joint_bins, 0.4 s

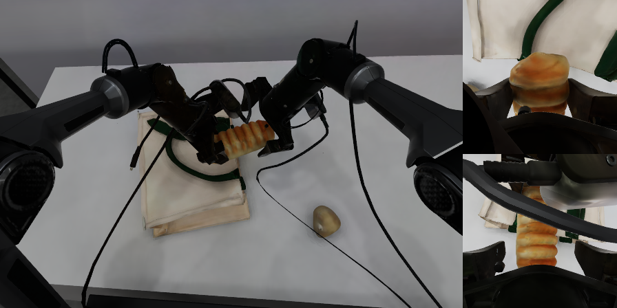R joints 26 132 -110 32 59 80, 395 58 176, 1 52 -85, 89 39 25, 99. L joints -18 110 -74 -18 50 58, 363 137 158, 9 -29 -95, 91 42 -4, 58. Camera 3 -2 733, 51 16 -85, 10 -99 -13

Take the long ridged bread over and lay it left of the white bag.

109 110 130 137 141 110 255 152 120 135 126 134 151 130
